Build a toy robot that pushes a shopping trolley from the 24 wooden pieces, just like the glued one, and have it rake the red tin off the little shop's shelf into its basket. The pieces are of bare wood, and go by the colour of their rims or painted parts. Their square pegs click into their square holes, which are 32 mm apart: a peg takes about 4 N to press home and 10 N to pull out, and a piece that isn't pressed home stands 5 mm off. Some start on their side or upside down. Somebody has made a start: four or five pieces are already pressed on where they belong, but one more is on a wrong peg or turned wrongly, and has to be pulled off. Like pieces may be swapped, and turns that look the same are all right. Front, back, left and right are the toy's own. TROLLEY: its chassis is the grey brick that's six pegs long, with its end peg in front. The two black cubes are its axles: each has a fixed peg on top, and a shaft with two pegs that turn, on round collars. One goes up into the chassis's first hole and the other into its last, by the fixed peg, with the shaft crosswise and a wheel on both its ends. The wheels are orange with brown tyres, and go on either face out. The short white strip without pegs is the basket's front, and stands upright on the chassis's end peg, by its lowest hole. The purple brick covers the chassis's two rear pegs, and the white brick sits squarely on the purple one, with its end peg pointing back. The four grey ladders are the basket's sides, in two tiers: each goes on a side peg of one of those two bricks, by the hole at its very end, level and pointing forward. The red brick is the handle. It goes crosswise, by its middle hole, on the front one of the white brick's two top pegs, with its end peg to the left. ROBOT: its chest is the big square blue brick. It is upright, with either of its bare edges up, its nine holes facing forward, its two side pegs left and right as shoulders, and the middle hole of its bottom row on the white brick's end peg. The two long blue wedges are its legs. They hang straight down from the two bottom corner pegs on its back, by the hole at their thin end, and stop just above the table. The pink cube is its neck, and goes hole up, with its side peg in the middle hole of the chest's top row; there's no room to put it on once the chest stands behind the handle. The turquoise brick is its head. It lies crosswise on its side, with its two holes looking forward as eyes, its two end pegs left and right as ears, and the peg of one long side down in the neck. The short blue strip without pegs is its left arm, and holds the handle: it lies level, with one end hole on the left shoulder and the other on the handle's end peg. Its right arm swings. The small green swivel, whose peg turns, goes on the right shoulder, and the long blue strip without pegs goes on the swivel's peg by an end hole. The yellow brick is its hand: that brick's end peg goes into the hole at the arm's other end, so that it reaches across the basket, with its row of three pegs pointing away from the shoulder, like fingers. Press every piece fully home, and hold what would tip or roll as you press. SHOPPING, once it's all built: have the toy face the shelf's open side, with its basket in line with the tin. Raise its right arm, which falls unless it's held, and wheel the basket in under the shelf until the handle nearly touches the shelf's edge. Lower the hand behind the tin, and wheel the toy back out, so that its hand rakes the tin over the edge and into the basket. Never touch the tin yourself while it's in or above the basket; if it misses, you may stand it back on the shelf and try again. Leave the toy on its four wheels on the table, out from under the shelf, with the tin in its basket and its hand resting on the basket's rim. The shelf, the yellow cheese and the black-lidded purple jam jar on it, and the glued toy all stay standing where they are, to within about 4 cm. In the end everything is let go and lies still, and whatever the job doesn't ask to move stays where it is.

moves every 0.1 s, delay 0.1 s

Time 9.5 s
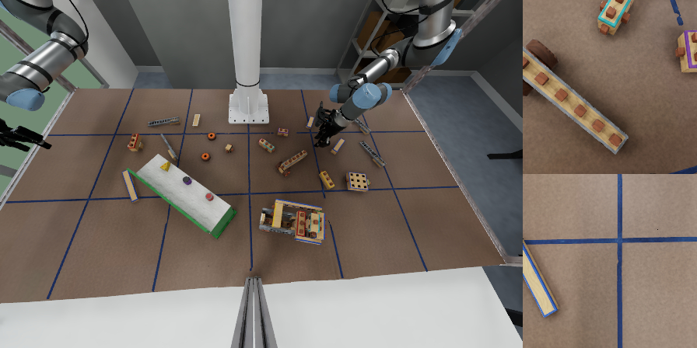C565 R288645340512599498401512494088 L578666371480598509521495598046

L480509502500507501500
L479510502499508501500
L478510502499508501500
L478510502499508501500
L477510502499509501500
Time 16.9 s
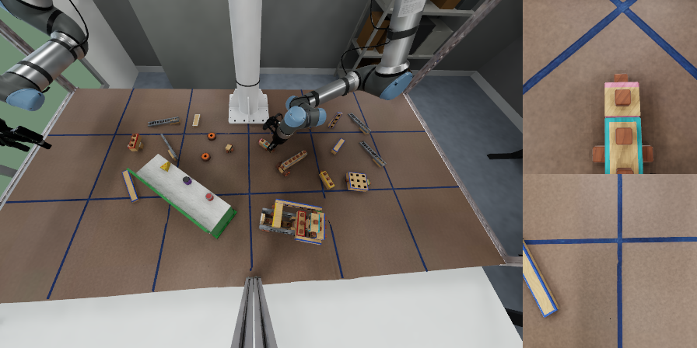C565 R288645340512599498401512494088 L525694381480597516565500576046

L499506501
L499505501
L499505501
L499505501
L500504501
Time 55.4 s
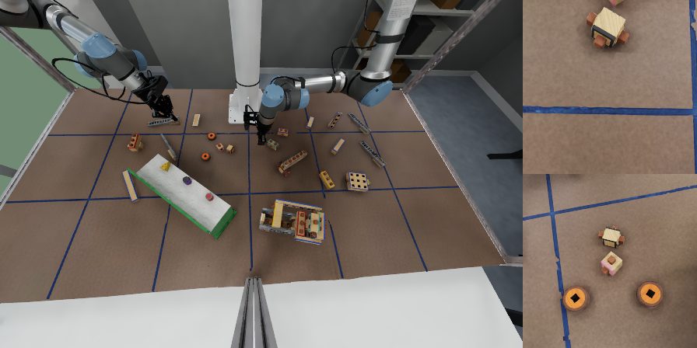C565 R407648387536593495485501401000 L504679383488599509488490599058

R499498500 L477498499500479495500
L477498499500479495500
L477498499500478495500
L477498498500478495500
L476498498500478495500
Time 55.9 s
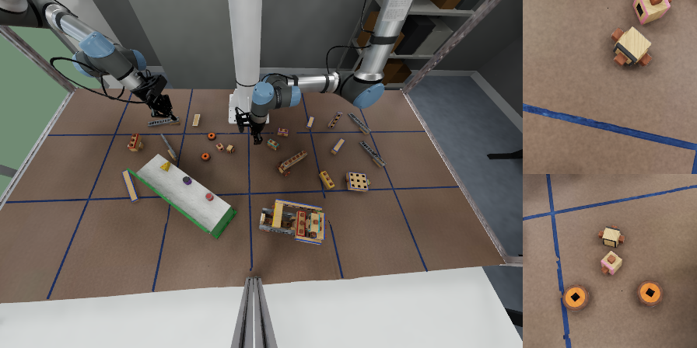C565 R407647387536593495485501401000 L498678383491599507468490594058

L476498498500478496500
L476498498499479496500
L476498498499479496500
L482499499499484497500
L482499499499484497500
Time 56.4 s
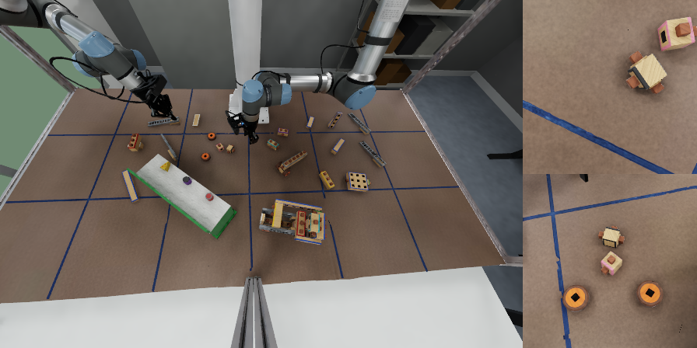C565 R407647387536593495485501401000 L491677382493600505448492585058

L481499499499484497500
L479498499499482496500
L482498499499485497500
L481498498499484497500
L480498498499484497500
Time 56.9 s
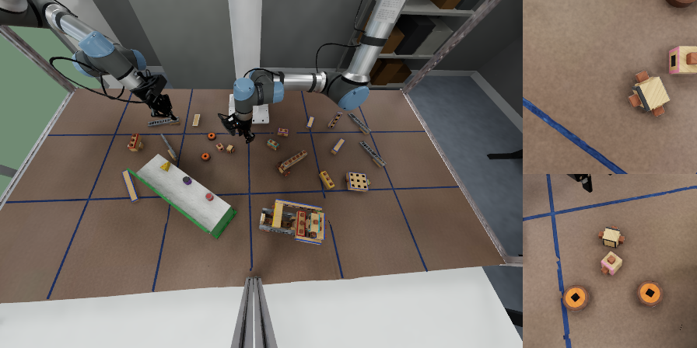C565 R407647387536593495485501401000 L485677382496600503434495575058

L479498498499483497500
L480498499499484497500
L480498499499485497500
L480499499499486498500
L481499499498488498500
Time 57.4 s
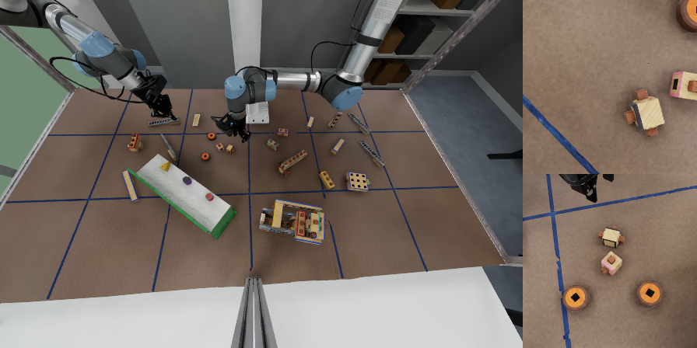C565 R407647387536593495485501401000 L479676382498600502423497563058

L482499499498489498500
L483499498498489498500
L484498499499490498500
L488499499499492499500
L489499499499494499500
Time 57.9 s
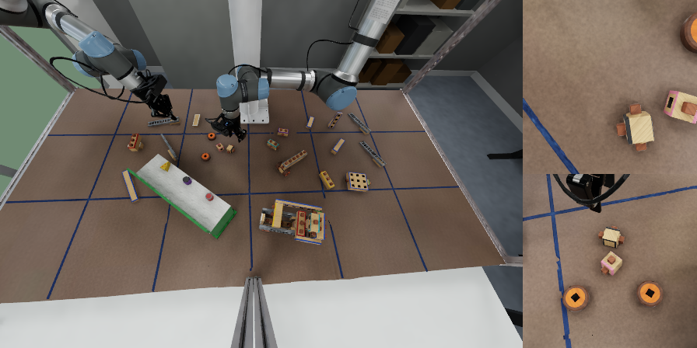C565 R407647387536593495485501401000 L473676382500600500416500554058

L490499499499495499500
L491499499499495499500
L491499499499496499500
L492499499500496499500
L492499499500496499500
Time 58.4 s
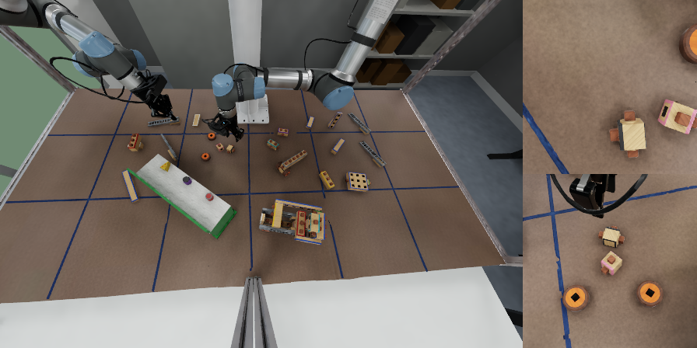C565 R407647387536593495485501401000 L471676382500600499413501550058

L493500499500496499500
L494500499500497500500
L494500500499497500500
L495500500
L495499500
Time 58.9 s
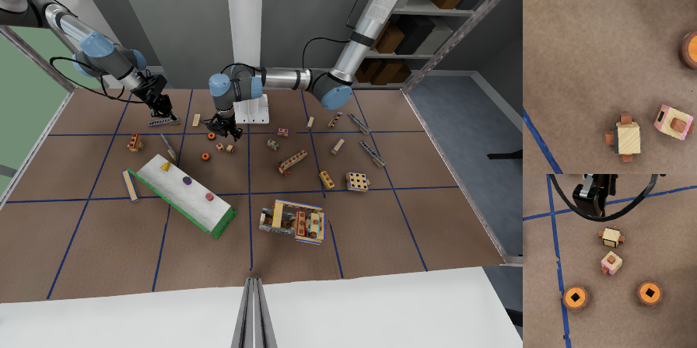C565 R407647387536593495485501401000 L469676382501600500412501547058

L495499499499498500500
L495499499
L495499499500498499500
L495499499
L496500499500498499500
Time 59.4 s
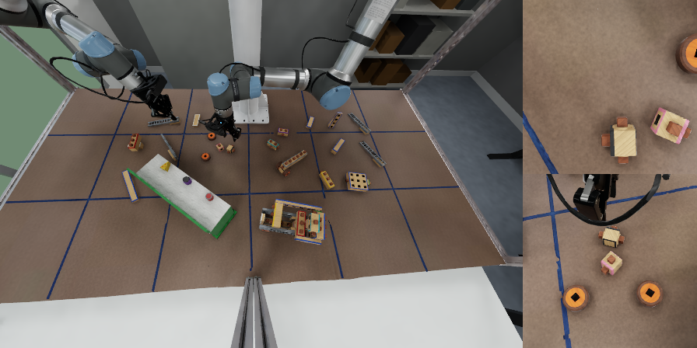C565 R407647387536593495485501401000 L467675381501600499411501545058

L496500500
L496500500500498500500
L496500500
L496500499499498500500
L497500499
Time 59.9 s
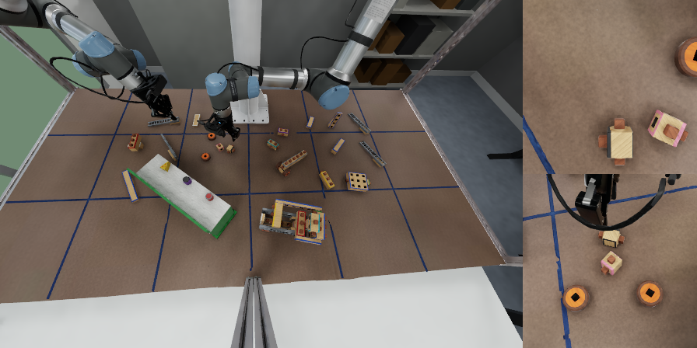C565 R407647387536593495485501401000 L466675381501600499410502543058

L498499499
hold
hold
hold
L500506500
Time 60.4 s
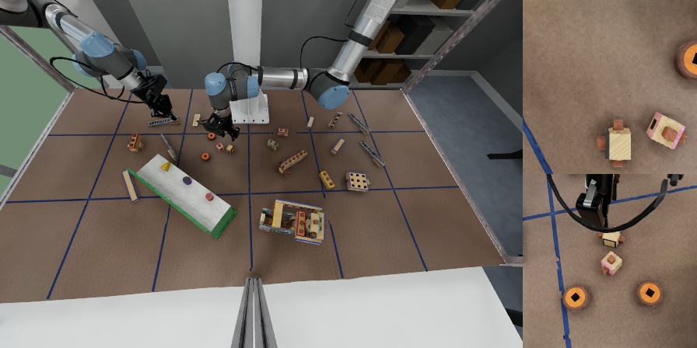C565 R407647387536593495485501401000 L465675381501600498409502542058

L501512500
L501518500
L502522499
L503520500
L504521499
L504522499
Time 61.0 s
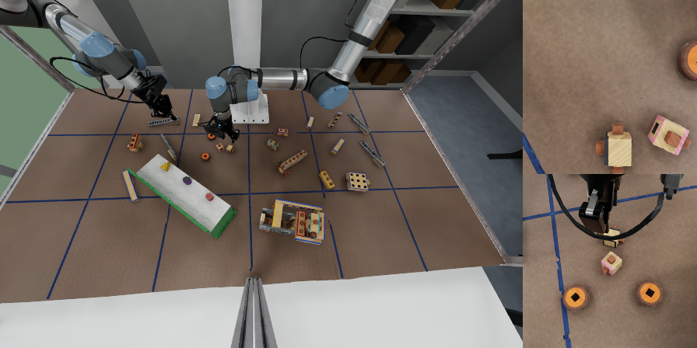C565 R407647387536593495485501401000 L465681381501600498409502542058

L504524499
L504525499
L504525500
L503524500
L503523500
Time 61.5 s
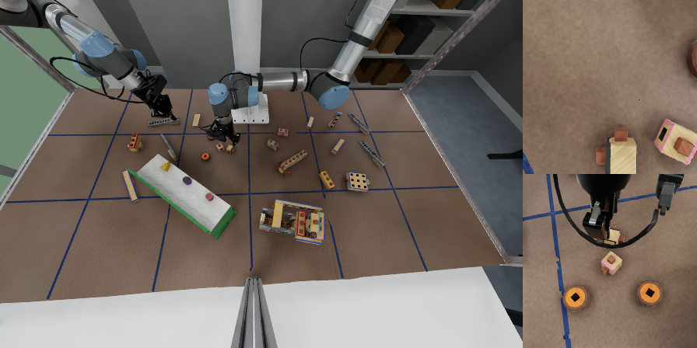C565 R407647387536593495485501401000 L466687381501600498409502542058

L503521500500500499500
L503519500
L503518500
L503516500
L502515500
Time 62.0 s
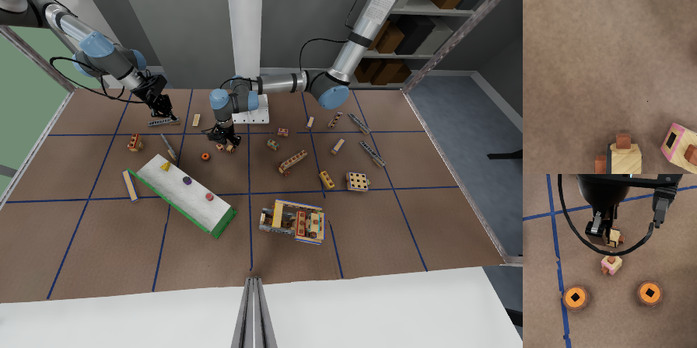C565 R407647387536593495485501401000 L466692381502600498409502542058

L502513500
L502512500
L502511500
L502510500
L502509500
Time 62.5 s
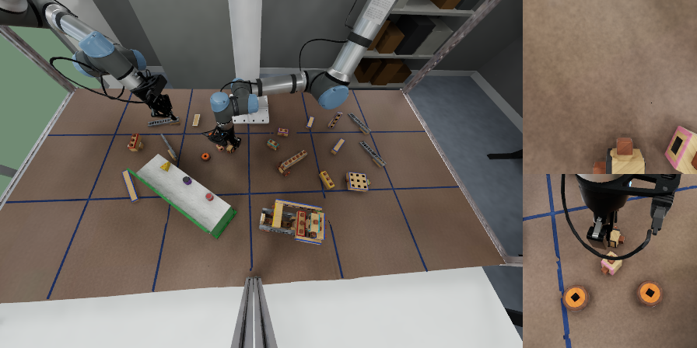C565 R407647387536593495485501401000 L466695381502600498409502542058

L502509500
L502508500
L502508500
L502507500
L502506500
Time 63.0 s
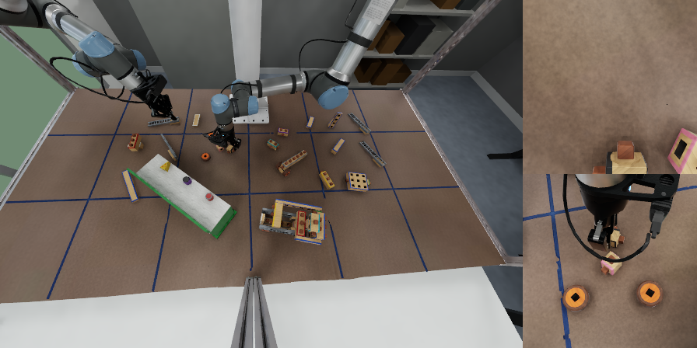C565 R407647387536593495485501401000 L466697381502600498409502542058

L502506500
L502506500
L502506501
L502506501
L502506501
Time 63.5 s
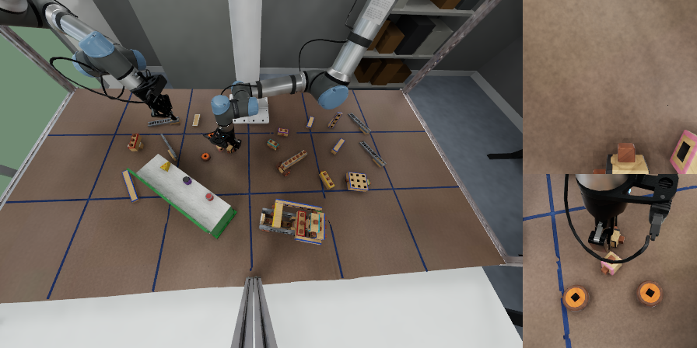C565 R407647387536593495485501401000 L466698381502600498409502542058

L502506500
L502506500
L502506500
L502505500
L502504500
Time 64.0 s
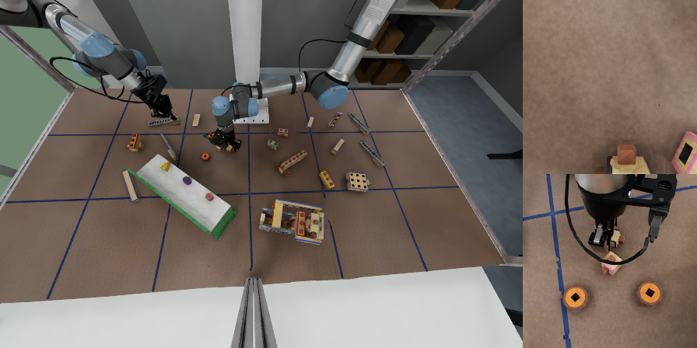C565 R407647387536593495485501401000 L466700381502600498409503542058

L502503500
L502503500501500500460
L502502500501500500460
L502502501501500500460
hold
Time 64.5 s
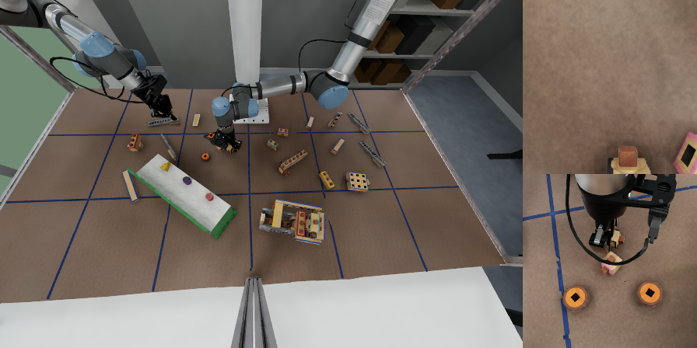C565 R407647387536593495485501401000 L467700381502600498409502542043

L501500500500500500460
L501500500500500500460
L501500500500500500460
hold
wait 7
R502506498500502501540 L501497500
